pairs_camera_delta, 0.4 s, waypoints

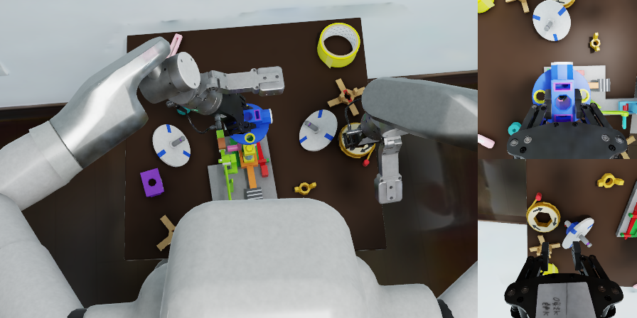R 238 -32 1155, 1 20 98, -98 18 -3, 29. L 16 -79 1127, 50 17 85, 15 95 -28, 26. Camera 1291, 0 -28 -96

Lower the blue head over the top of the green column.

R: position x=+0 y=+0 z=+0 rotation rx=-0.5 ry=+0.3 rz=-0.2 grip=+1 | L: position x=+0 y=+2 z=+8 rotation rx=-0.1 ry=-0.5 rz=-0.4 grip=-14
